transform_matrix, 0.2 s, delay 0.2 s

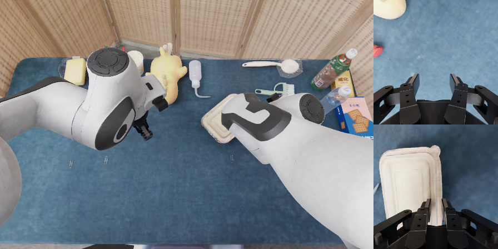R 532 -197 73, 20 23 -95, -64 -70 -30, 17. L 456 130 171, 0 1 -100, -75 -66 -1, 49. Camera 230 -29 833, 35 3 -93, 12 -99 1
right matrix: 0.739 -0.644 0.197 0.532 -0.674 -0.703 0.228 -0.197 -0.008 -0.302 -0.953 0.073; gripper: 0.017
left matrix: 0.656 -0.755 0.003 0.456 -0.755 -0.656 0.006 0.130 -0.003 -0.006 -1.000 0.171; gripper: 0.049

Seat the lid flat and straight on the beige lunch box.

right matrix: 0.744 -0.637 0.202 0.535 -0.668 -0.706 0.234 -0.197 -0.006 -0.309 -0.951 0.072; gripper: 0.000
left matrix: 0.656 -0.755 0.002 0.456 -0.755 -0.656 0.006 0.130 -0.004 -0.005 -1.000 0.171
